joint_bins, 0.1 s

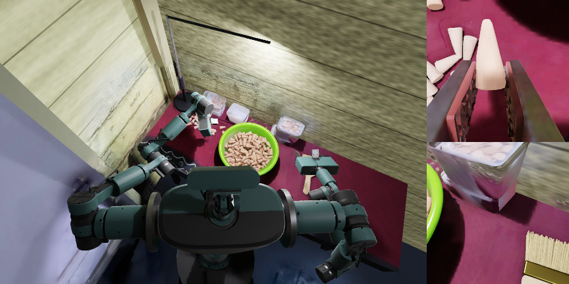R joints 77 -82 68 141 -18 -75 -158, 332 -418 187, 82 1 -58, -1 -100 -2, 86. L joints -135 -121 126 -49 -15 92 41, 512 21 107, 2 -22 -98, -100 -3 -1, 14. Camera -137 31 1237, 45 -2 -89, -3 -100 1

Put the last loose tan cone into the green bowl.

128 128 128 128 128 128 128 255 128 127 130 126 127 127 125 22
